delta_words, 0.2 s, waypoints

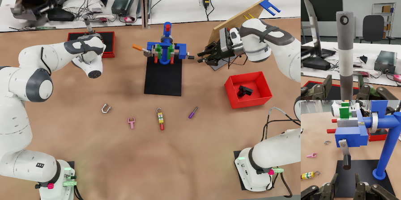R 249 979 678, -83 55 6, 8 0 100, 35. L -372 1083 930, -21 21 95, 98 0 21, 52. Camera 1267, -1 91 41, 100 1 0

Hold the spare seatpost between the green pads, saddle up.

R right 0 close 1 L left 1 down 3 away 15 tipaway 0 close 1
